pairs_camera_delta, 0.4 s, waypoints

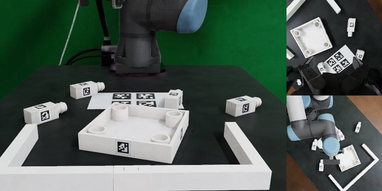R -84 -176 640, 0 95 32, -77 -20 61, 85. Camera 270, 1 -95 -31

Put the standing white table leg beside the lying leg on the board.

position x=-130 y=+172 z=+38 rotation rx=-0.3 ry=+2.7 rz=+1.1
